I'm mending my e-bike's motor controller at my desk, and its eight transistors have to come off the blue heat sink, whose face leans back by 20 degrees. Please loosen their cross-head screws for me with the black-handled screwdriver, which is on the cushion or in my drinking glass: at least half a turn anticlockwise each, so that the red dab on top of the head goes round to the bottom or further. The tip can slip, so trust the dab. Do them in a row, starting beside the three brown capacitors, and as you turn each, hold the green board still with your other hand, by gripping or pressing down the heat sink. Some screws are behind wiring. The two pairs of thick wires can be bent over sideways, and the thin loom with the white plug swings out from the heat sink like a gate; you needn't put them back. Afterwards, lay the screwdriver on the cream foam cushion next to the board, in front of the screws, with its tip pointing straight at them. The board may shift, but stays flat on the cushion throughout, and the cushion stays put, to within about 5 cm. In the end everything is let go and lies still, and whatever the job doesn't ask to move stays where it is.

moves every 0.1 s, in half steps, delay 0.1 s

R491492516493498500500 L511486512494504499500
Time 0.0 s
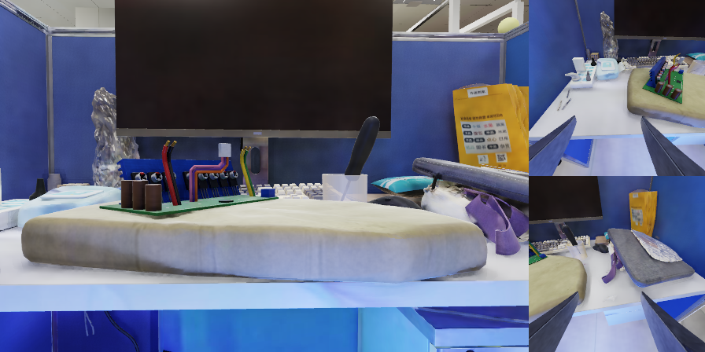C502 R579494322509522597599505490088 L422495322500523597600498500088

R482486531488494501500 L523474523492508498500
R465458562481490501500 L545436549488518496500
R452442587474486501500 L559414567482524495500
R441436607469484501500 L578414588478530493491
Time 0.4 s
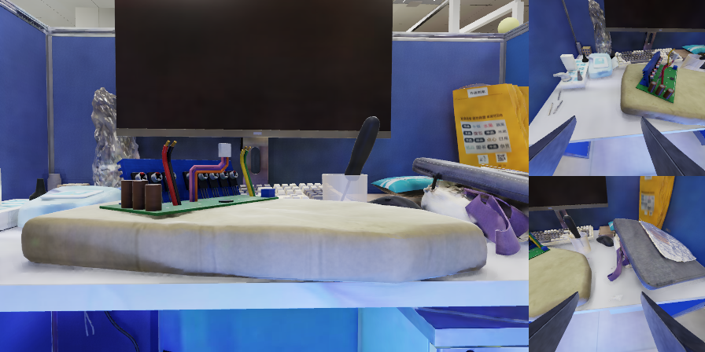C502 R573492329502537593600503496088 L428490327508535594600498492088

R439444610464484500500 L589432594473532492491
R434458607461482499500 L598464596468534492479
R433466605460482498500 L602484598467534493483
R431474602462482497500 L602502598467534493472
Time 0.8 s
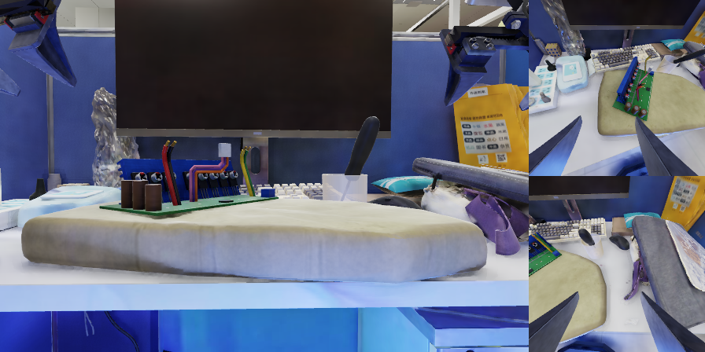C502 R561481352493557582600503507088 L445479346527551582596491474069

R431474602462482497500 L602506598468534492480
R435478594463484496500 L602510595468534492470
R441482585463484496500 L603508593468534492479
R461500553469486497466 L598510589467534493472
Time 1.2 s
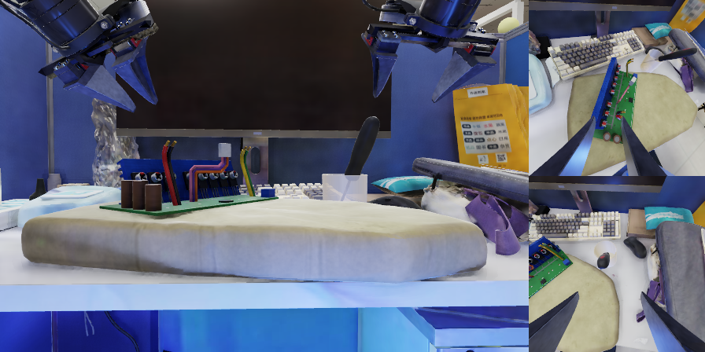C502 R546474376486576564598503518088 L466481370546566559587478457027

R477516527473488496466 L595510585467534493482
R491512504482492498480 L574510561473528496482
R498504497493496500500 L556510537479522497490
R500498493 L529502512486514497500
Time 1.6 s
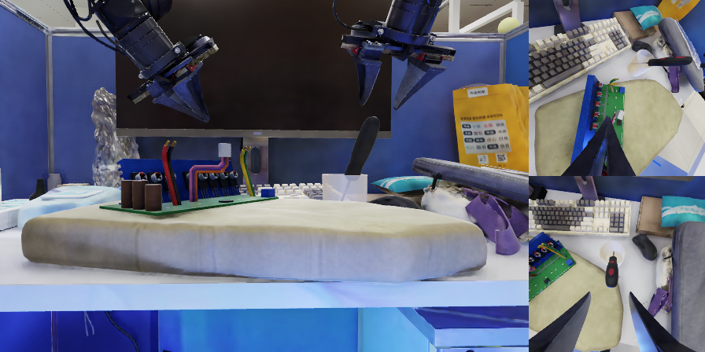C502 R543477380484583554597504523055 L480483385555572541580469449000

R501494497 L512498497493508497500
R501494497 L503496491
R500492500 L504492495
R500492500 L504492495
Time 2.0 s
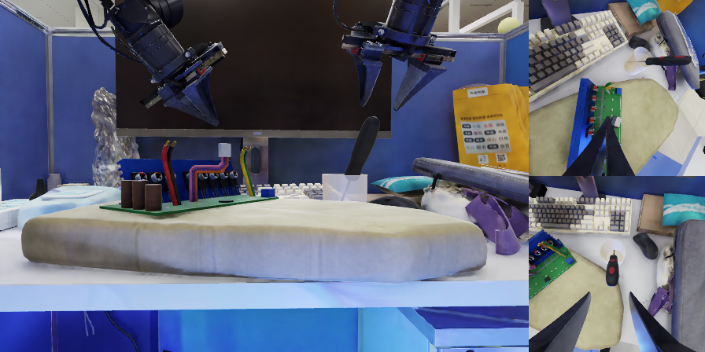C502 R543477380484583553597504523055 L482484386557574536578466447000

R501494497 L504492495
R501496497 L502494496
L501494497
L500496500
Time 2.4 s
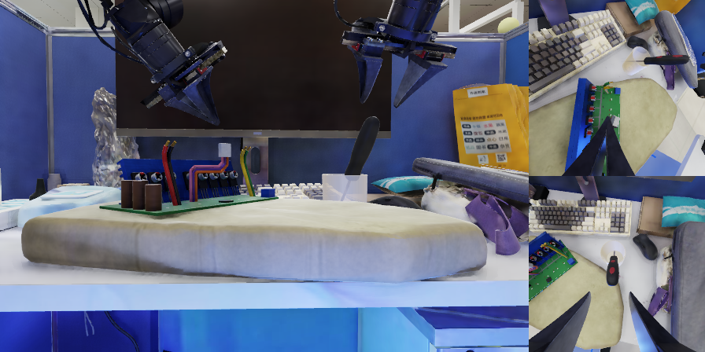C502 R543476380484583554597504523055 L483483385558574535577465447000

L500496500
L500496500
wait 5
R498512508501498497500 L501516502
R497524517502496496500 L502532503
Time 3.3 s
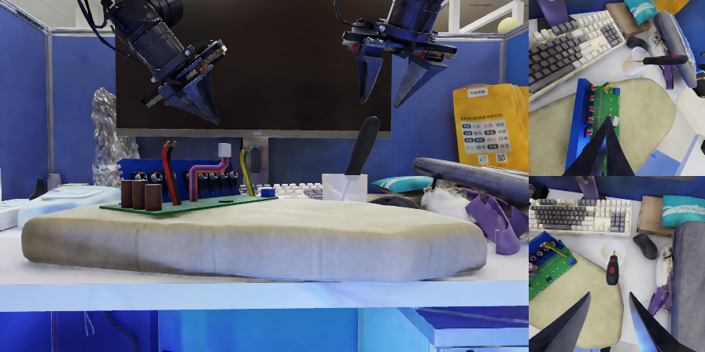C502 R543476380484583553597504523055 L483483385558573535577465446000

R491544533504492495500 L515554497
R488560544506488494500 L525566491
R487558545505490497500 L537542476
R486550541503494498500 L541512468
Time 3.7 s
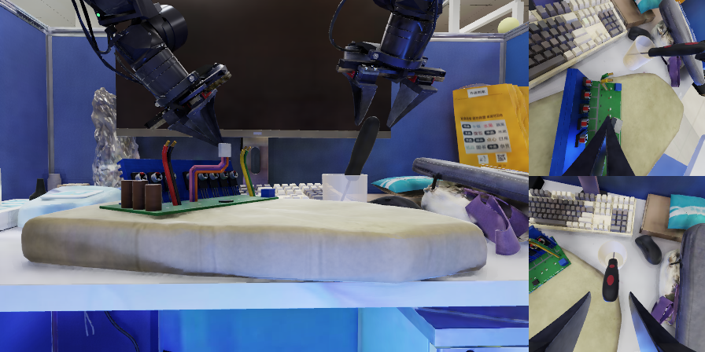C502 R542485385483583553596501528055 L485494383558574534576464446000

R489536534 L534492461
R490528528 L526494456
R493512519506500501460 L511502462
R496502512504500499460 L503504469
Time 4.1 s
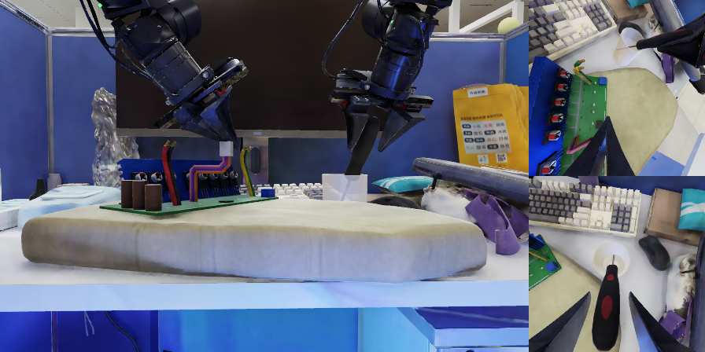C502 R541493389483583553595500530048 L491493374559573535576465445000

R497498507503500501460 L492494496499498503514
R497498507503500501474 L486482519499498503506
R497498507502500499474 L454484543498498501512
R496498505503500501474 L424498556497500502509
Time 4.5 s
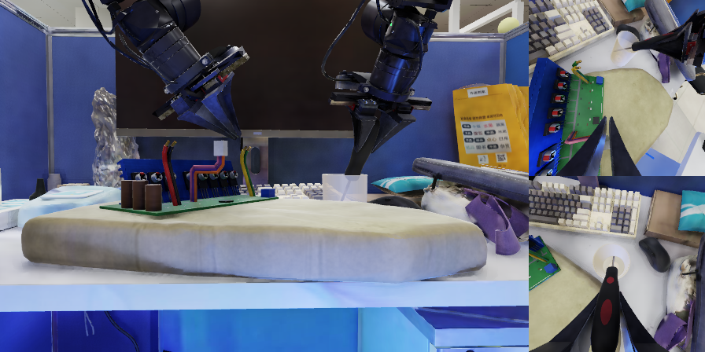C502 R541493390483583554595500530026 L490488374559572536576466444007

R500478500 L403518560495500503523
R501456494 L401528554497502502517
R504422485 L434546534497502502514
R506396479 L469558518497504502507
